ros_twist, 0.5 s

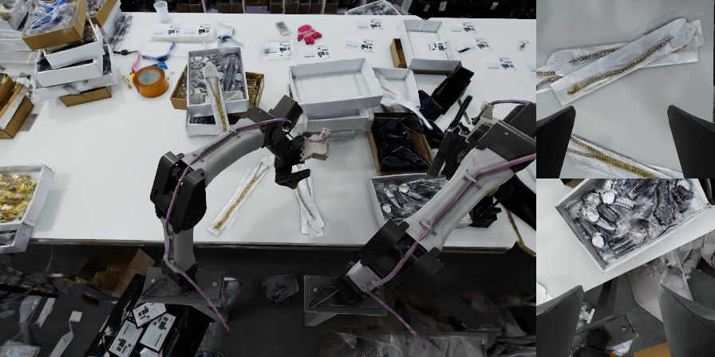R 220 -425 282, 47 -21 -86, -43 -90 -1, 69. L 300 -75 151, -5 -60 -80, -100 6 1, 87. Camera -153 -22 878, 51 3 -86, 5 -100 0

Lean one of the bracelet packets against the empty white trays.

right_twist: {linear: {x: 0.000, y: 0.000, z: 0.000}, angular: {x: 0.00, y: 0.00, z: 0.00}}
right_gripper: {position: 0.070}
left_twist: {linear: {x: -0.015, y: -0.031, z: -0.050}, angular: {x: 0.34, y: -0.07, z: -0.55}}
left_gripper: {position: 0.087}
